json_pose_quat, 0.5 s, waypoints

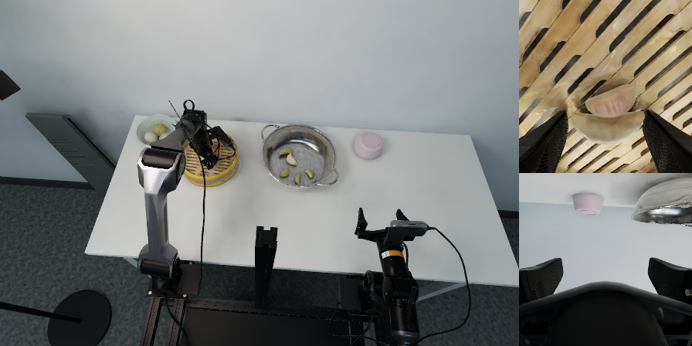R 186 -297 187, 97 1 -25, -3 100 -4, 99. L 418 264 42, -1 0 -100, -77 -64 0, 65. Camera -188 26 981, 52 3 -86, 8 -100 1
{"right": {"position": [0.186, -0.297, 0.187], "rotation": [0.611, -0.024, 0.791, -0.009], "gripper": 0.099}, "left": {"position": [0.418, 0.264, 0.042], "rotation": [0.000, 0.905, -0.426, -0.003], "gripper": 0.065}}

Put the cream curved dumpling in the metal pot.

{"right": {"rotation": [0.612, -0.024, 0.791, -0.010]}, "left": {"position": [0.419, 0.263, 0.058], "rotation": [-0.002, 0.905, -0.426, 0.011], "gripper": 0.044}}
